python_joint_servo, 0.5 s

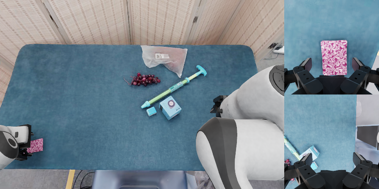R joints -1 -41 1 -153 -1 114 46, 339 -256 311, 4 -3 -100, -100 2 -4, 85. L joints 26 9 12 -156 -8 165 78, 303 503 28, 0 -1 -100, -98 -22 0, 85. Camera 207 -26 864, 39 1 -92, 2 -100 -1
right.servo_j([-0.020, -0.718, 0.018, -2.664, -0.020, 1.982, 0.804])
right.gripper.move(0.085)
left.servo_j([0.460, 0.159, 0.212, -2.728, -0.137, 2.877, 1.362])
left.gripper.move(0.085)

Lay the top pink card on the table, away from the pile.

left.servo_j([0.463, 0.215, 0.198, -2.726, -0.187, 2.936, 1.361])
